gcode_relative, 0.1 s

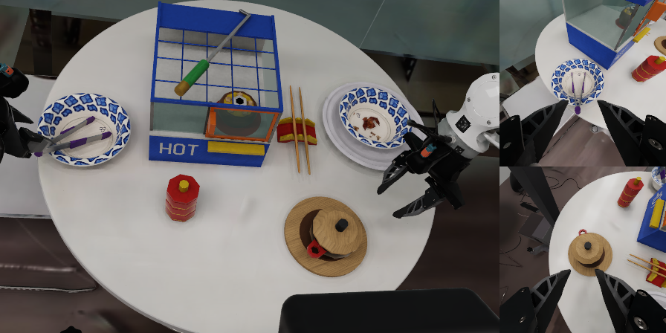R 352 -297 154, -16 44 -88, 94 34 0, 39. L 519 300 127, 39 -47 -79, -76 -65 1, 47. Camera 5 141 856, 50 -23 -83, -13 -97 19

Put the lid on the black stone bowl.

T1 G91 G1 X0.3 Y-2.0 Z1.0 A0.0 B0.0 C0.0 S39.9
T2 G91 G1 X-1.6 Y1.1 Z1.4 A0.0 B0.0 C0.0 S48.0
